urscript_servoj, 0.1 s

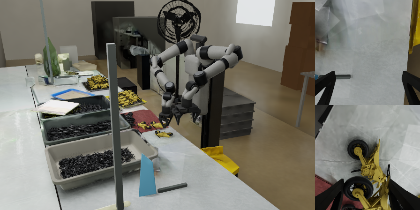R joints -68 -2 -94 -96 -3 47 -60, 289 153 80, -1 -2 -100, 69 73 -2, 58. L joints -61 101 -63 -100 3 -13 -70, 308 487 243, -1 -2 -100, -100 1 1, 89. Camera 900 1706 829, -31 -89 -34, -94 33 0
servoj([-1.1930, -0.0413, -1.6461, -1.6833, -0.0606, 0.8235, -1.0462]) # right
rq_move(92) # right
servoj([-1.0627, 1.7636, -1.1055, -1.7451, 0.0493, -0.2204, -1.2177]) # left
rq_move(2) # left

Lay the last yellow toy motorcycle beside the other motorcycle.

servoj([-1.1671, -0.1601, -1.6384, -1.5972, -0.0751, 0.8301, -1.0675]) # right
rq_move(112) # right
